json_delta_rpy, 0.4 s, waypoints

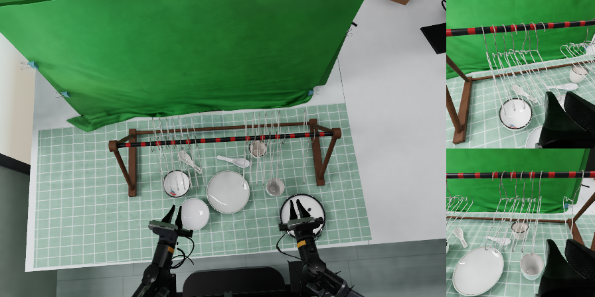R 265 -208 285, 94 9 -34, 10 -100 -1, 16. L 273 190 286, 90 -25 -35, -27 -96 0, 16. Camera 165 41 1524, 24 -2 -97, -7 -100 0

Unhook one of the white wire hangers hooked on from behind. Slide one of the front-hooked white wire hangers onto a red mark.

{"right": {"position": {"x": 100.3, "y": -65.1, "z": -80.2}, "rotation": {"roll": -4.3, "pitch": 21.5, "yaw": -12.5}, "grip": 0.15}, "left": {"position": {"x": 100.6, "y": -73.2, "z": -73.6}, "rotation": {"roll": 6.3, "pitch": 19.8, "yaw": 18.9}, "grip": 0.15}}
